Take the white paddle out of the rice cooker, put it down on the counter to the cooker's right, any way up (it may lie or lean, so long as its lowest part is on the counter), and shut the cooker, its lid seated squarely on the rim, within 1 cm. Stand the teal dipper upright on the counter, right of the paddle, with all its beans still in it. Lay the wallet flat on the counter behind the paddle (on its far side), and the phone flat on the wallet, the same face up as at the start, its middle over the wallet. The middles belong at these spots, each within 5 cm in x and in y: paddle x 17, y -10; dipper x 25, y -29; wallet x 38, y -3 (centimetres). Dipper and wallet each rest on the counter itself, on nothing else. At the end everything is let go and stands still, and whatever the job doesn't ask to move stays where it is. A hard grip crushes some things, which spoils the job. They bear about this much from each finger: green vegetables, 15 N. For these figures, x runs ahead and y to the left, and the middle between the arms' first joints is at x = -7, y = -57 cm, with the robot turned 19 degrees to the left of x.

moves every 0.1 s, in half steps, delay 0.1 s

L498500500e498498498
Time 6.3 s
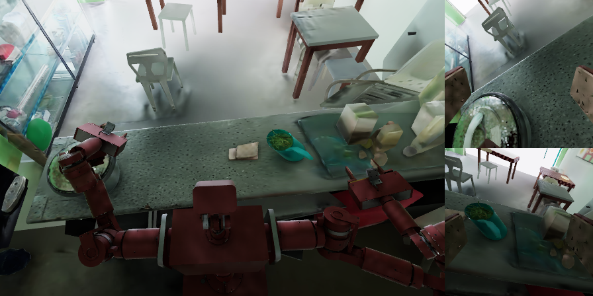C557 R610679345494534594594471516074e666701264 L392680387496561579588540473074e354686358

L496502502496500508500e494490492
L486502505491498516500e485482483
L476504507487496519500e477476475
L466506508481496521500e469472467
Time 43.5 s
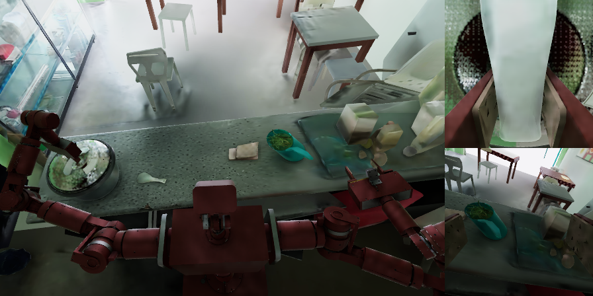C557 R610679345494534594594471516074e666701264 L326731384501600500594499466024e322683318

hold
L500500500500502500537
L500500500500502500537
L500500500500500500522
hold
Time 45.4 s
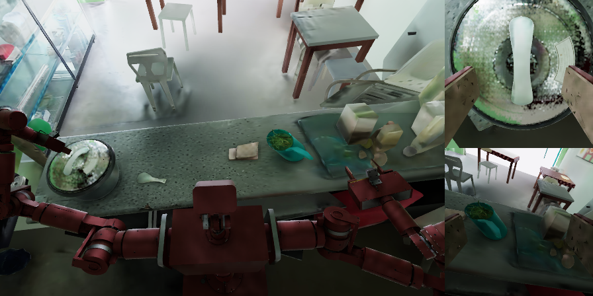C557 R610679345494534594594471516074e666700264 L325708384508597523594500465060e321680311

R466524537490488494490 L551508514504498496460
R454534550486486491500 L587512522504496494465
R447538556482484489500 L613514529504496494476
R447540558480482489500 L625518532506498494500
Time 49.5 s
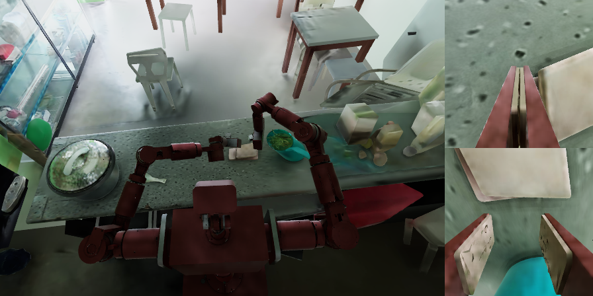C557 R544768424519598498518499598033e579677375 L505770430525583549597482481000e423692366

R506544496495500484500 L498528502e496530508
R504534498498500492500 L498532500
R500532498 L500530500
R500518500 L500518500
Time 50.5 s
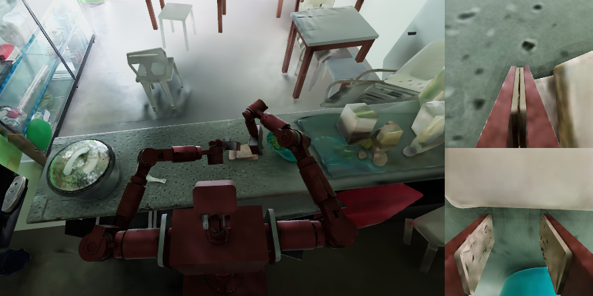C557 R546778423529596494518501598032e571688377 L505777431525583549597482482000e424697367

R480502505506500534500 L522502495
R476502505508502540500 L522504495500500502500
R480500503505502530500 L512502497
R484500503503500518500 L504500498
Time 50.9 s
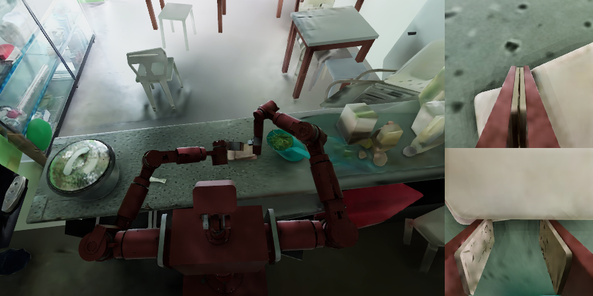C557 R542779424506600498518501598032e583683377 L509777431525583549597482482000e427699366

R482502503502500508500 Le494514504
R482502503 Le492514504
R488502499
R494500498
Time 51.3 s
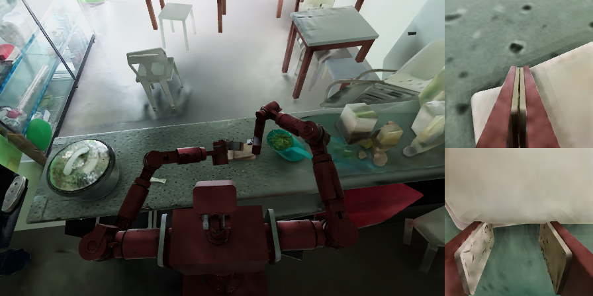C557 R539779424501600499519501598032e586683377 L508777431523584550597484482000e427701366

hold
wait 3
R494482500 L504482498
R490464500 L504466496
R470468491500494500500 L483468483500494498500
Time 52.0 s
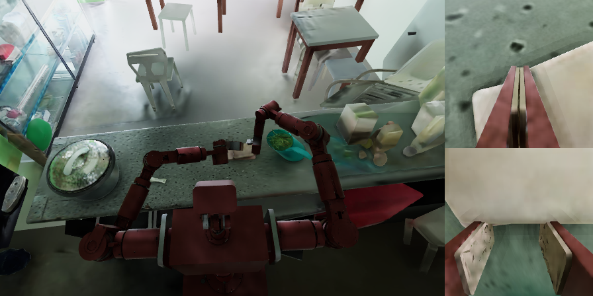C557 R539777424501600499519501598032e585682377 L508776431523584549597484482000e426699366

R453476482500488500500 L461476470500490498500
R433486471500486502500 L440486459502486500500
R421494466500484502500 L428494451502484500500
R416498464500482502500 L424496449500484500500e433480511
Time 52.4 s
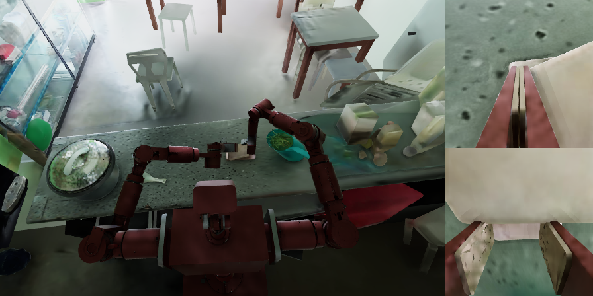C557 R529773420502600499509501600032e579680376 L497772424518584551598484492000e418692368

R416500462500482502500 L424496449500482498500e435488511
R416500462500482502500 L424496449500482498500
R416498462500482502500 L424496449500484500500
R416498462500480502500 L426496449500482500500
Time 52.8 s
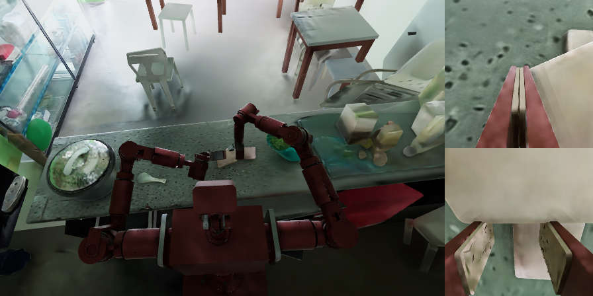C557 R513773413502600499495501600032e567681374 L481772412511584553599484505000e405688369

R414498462500480500500e442528489 L426498449500482498500
R414500462500482500500e439534487 L426498449502484498500
R416500460498482502500 L428496449502484500500
R431506467500486502500 L444502459500486500500e464518504
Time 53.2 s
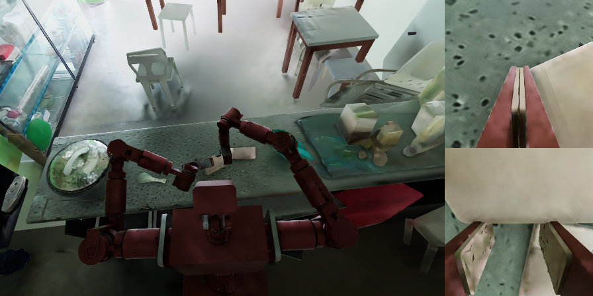C557 R496773405502600500481501598032e555687371 L464772400503584555597484519000e396685369

R445512474500490502500 L457510470500490500500e470530507
R467524485 L479524483
R484532491 L496530496
R492534496 L504532498
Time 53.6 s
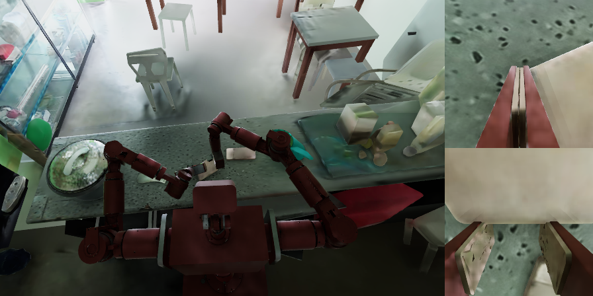C557 R487776402502600500475500597032e549697371 L456775395499584555596485525000e391689370

R494534496 L504534498e498546510
R496520496 L504518500e494536506
R496504498 L504504500
R494498498 L504500500
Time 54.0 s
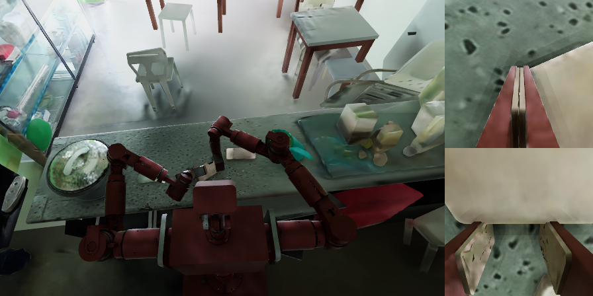C557 R487781402502600500475500597032e550701371 L456780395499584555596485525000e391696371

R494500498 L504500500
R494500496 L504500500
R494500496 L504498500
R496500498 L504498500
